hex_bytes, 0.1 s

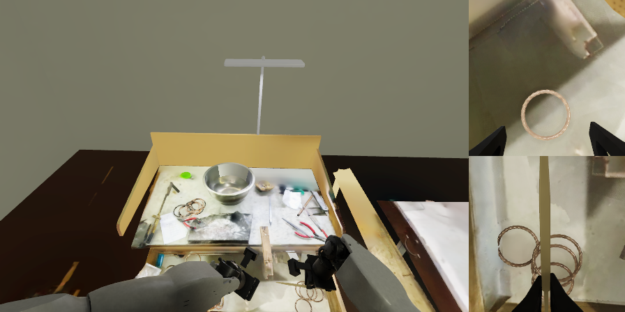R 246 777 392, -24 97 1, 2 -1 100, 7. L 32 804 420, 27 88 39, 81 1 -59, 72. Base. Camera 760, 0 56 83, 100 0 0

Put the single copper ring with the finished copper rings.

800800800800800800FFF8007F580B8008008002F1800800800
